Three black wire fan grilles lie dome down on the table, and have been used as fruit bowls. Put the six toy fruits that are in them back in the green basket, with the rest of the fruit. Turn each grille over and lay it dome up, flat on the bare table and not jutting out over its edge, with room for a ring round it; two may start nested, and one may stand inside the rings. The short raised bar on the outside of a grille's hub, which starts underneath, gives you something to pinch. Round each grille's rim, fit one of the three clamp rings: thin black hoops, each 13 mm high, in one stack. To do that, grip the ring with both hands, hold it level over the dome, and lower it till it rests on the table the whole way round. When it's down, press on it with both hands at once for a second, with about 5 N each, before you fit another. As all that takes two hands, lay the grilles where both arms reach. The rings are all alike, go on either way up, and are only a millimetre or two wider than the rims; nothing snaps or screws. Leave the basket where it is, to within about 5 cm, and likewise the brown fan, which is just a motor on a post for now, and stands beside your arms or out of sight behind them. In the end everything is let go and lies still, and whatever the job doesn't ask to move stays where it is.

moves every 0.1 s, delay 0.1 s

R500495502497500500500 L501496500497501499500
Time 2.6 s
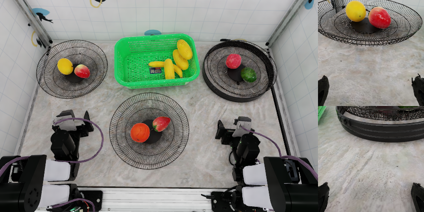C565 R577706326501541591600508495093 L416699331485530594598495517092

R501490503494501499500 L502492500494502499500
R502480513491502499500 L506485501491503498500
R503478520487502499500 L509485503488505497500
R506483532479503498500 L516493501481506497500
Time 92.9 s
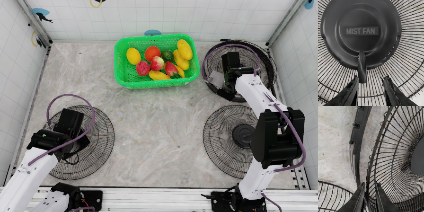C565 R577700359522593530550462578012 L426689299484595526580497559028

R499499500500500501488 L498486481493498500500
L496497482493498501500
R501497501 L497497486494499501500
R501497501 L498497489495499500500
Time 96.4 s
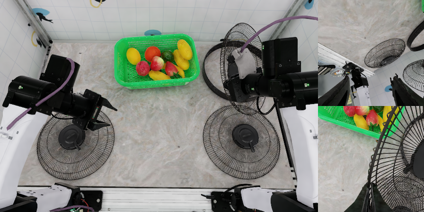C565 R548633326457576549587520544003 L469645308564577504536465586047

R437443466499501554498 L537476509490501476500
R437446472498498554498 L531479510492501480500
R439450478496495554498 L523486508495502485500
R441451481496492554498 L516491507497502489500
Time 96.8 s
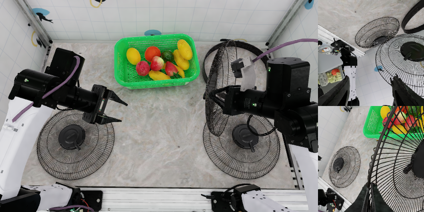C565 R533624314431555547572562532002 L477639309575566499529467590047

R447456485495490552498 L512496507498502492500
R451459488495487549498 L510498507499502494500
R458464492496485545498 L509499507500502495500
R463469494498483542498 L509499507500502495500
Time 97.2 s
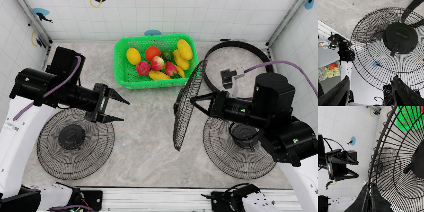C565 R520625311414531540539591515002 L478638309577563498529468590047

R470474494500482538498 L508499506500502496500
R475476492501480535498 L505499504500501497500
R479478492503479531498 L503499502
R481484494503479528498
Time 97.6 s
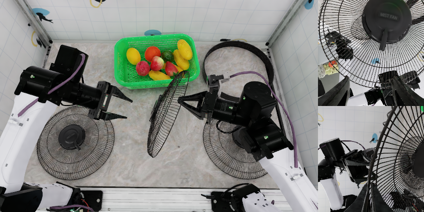C565 R514629314405509531510599501002 L480638311580560497529466590047

R485491495503480524498
R489495493503481521498
R494486488508484516498
R498479484512488511498
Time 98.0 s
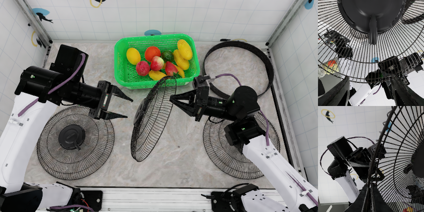C565 R509635318402495519493599489002 L480638311580560497528466590047

R501475482514492508498
R502480485513495506498
R502486488511496504498
R502489489510497504498
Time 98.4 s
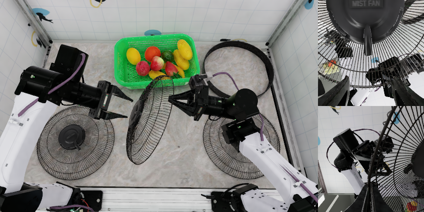C565 R509631316401490513489599493002 L480638311580560497528466590047

R502491491509498503498
R502492494508499503498
R502491496507500502498
R502492498506501502498
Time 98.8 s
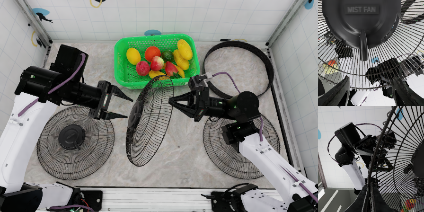C565 R509630313401487510487599497002 L480638311580560497528466590047

R501495499504501501498
R501497500
hold
hold
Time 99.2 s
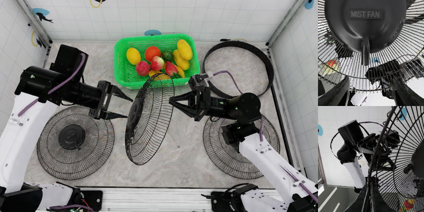C565 R509629313401486510486599500002 L480638311580560497528466590047

hold
L507508497501501501500
L514515494
L518518495
L516515499503499501500
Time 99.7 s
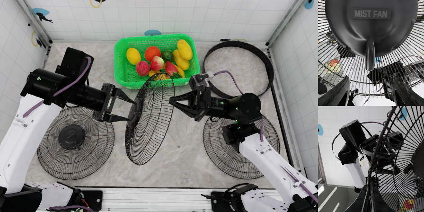C565 R509629313401486510486599500002 L484642308579561493532469590047

L514510505505498500500
L513509506505498500500
L508506506505497500500
L503502506504497500500
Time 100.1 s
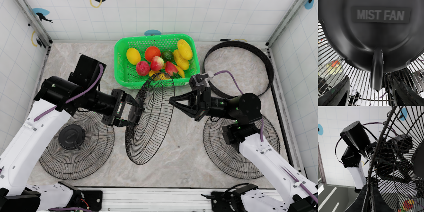C565 R509629313401486510486599501002 L489646307579561493532469589047

L500500505504497500500
L499500504504498500500
L499500503503499501500
L498500502503499501500
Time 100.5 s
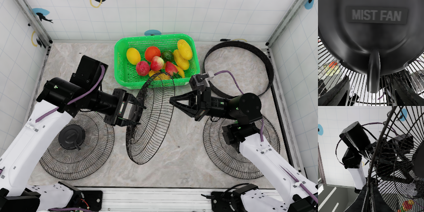C565 R509629313401486510486599501002 L489646308579561495530467590047

L498500501503499501460
L499499501502500500460
L500500500501500500472
L500501500500500500489
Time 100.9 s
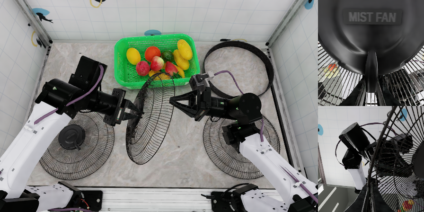C565 R509629313401486510486599501002 L489645309579561497530465589011

L499501500500500500489
L500501500500500500489
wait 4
R500500501499500500534
R500500501499500500534
R499501499499499500522
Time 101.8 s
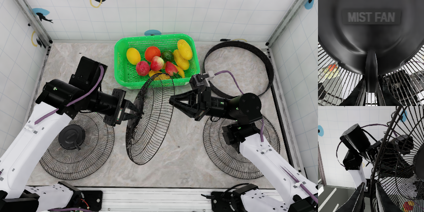C565 R509628314402485512485599502035 L488647309578563497530467589011

R499503498 L502493499
R499504498498498499500 L502493499
R499504499498498499500 L502493499
R498504498498497499500 L502493499
R499504498498498499500 L502493499
R509506497498498499500 L487491500501501499490
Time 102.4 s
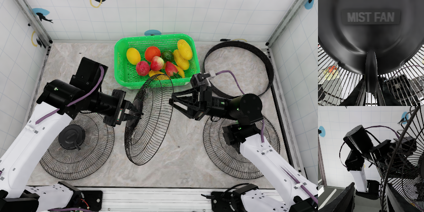C565 R509628314402485512485599502035 L488647309578563497530467590011

R520507497 L472489502502501500490
R524513501496505498500 L467495490510502512490
R523519503494510497500 L470504477517504525490
R527534510489519493500 L493518463519506535490
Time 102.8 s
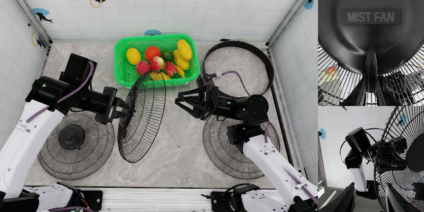C565 R515629314402486515486599501035 L481646308573568501532465588011

R534550524484528490500 L509526460520506539490
R544567537479536484500 L525539475519503542490
R548577543475539480500 L532552494518497544490
R552581543473538475500 L537561518517494544490
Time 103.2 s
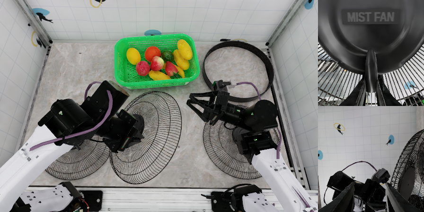C565 R527639321410498544494599492035 L493654289546589501560468573011

R555583539471537472500 L541565534517493543490
R558577535470534469500 L536565547514495540490
R560568532471532468500 L529563551512497538490
R562564529469529466500 L512558545508498534490
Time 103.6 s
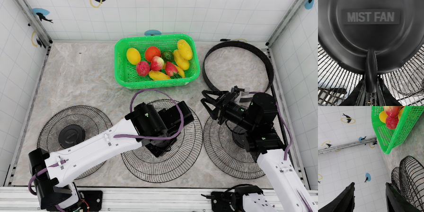C565 R542657334434532568510593465035 L514676297514599507569486570011

R564565523467528466500 L496554534506499532490
R566560518466526465500 L480543519505500526490
R567557514465525465500 L473535511505500521490
R570551510465523464500 L472521508506500517490
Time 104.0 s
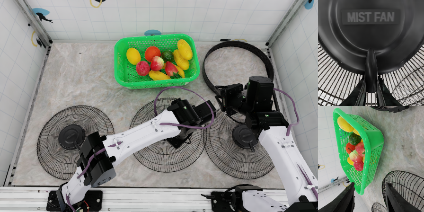C565 R559672344468567567522574436035 L519690303499600506570496571011

R572548506464522464500 L474516508506500515490
R574543501463522463500 L478511509507500513490
R575540498462521463500 L479510510507501512490
R574535494462520463500 L478509509507501513490
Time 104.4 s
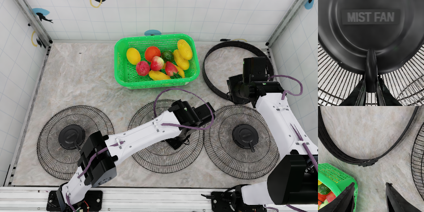C565 R578682354506588547523545414035 L518692303497600506570498571011

R574531489462519464500 L478509509507501513490
R564525483466515469500 L480506509506501512490
R554519479470512473500 L482505507505501510490
R536512474477508481500 L485504505504500509490
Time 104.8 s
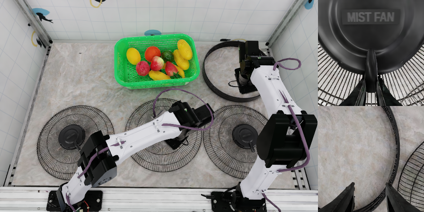C565 R595689359536590522518516403035 L516693304493599509570499571011

R523508474483506487500 L487503503503500508490
R515506475486504492500 L492501502502500505490
R511506479488503494500 L496502501501500503490
R510507482489503495500 L499502500
